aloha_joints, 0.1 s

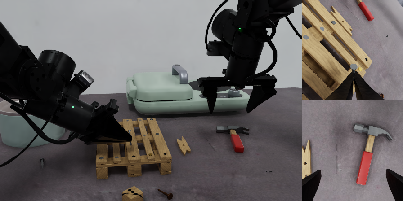R joints 17 98 75 -47 6 16, 375 -206 94, 35 1 -94, -1 -100 -1, 87. L joints -26 95 44 5 42 -6, 295 38 73, 18 -83 -53, -66 -50 56, 2. Camera -227 59 315, 94 -13 -30, -13 -99 0
[-0.449, 1.666, 0.769, 0.087, 0.740, -0.107, 0.02, 0.291, 1.717, 1.310, -0.818, 0.101, 0.287, 0.99]

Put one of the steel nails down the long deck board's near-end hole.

[-0.476, 1.696, 0.780, 0.171, 0.791, 0.049, 0.00, 0.291, 1.717, 1.310, -0.818, 0.101, 0.287, 1.00]
